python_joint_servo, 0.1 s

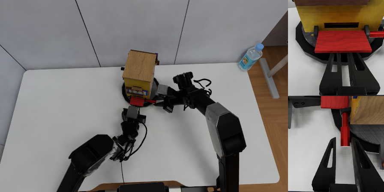R joints 18 127 -92 23 40 -47, 424 -81 55, 18 74 -65, 97 -24 0, 23. L joints -47 134 -50 -77 33 -4, 424 9 38, 96 -23 -16, -24 -97 -1, 13. Camera 72 -12 879, 42 -1 -91, -5 -100 -1
right.servo_j([0.309, 2.216, -1.609, 0.403, 0.706, -0.828])
right.gripper.move(0.023)
left.servo_j([-0.820, 2.347, -0.876, -1.335, 0.572, -0.071])
left.gripper.move(0.013)

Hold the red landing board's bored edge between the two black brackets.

right.servo_j([0.266, 2.147, -1.638, 0.513, 0.731, -0.869])
right.gripper.move(0.024)
left.servo_j([-0.810, 2.299, -0.921, -1.157, 0.553, -0.128])
